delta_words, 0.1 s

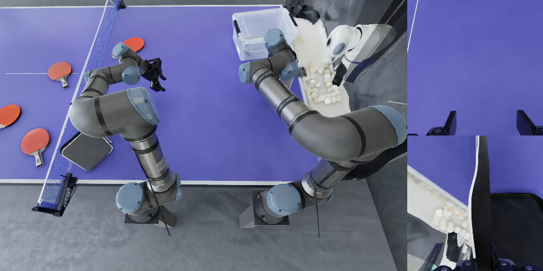R 411 809 800, 49 81 31, -66 11 75, 17. L -233 932 805, 47 87 11, -1 13 -99, 70. Camera 1094, -1 89 46, 100 1 0

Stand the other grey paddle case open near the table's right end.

R right 1 down 21 near 1 tipaway 5 tipleft 5 close 17 L right 0 open 1
